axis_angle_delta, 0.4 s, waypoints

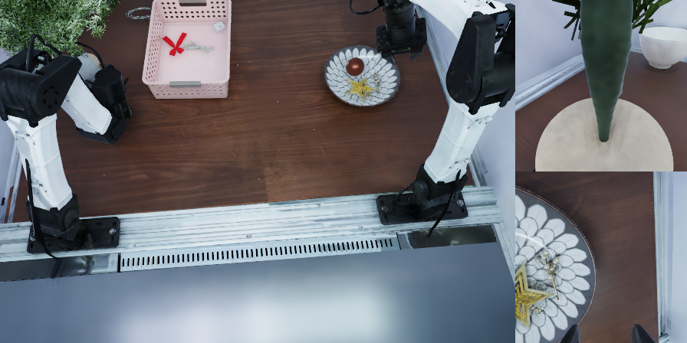R 338 -393 126, -1 -36 -93, -18 -92 35, 36. L 424 392 47, 82 55 -18, 55 -83 -2, 67. Camera -231 -8 843, 39 -2 -92, -8 -100 -1

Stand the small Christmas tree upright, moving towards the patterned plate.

right position: 0.0 0.0 0.0; gripper: 3.6
left position: -5.0 -3.0 0.6; rotation: 0.01 0.35 -0.94 2.0; gripper: 5.2
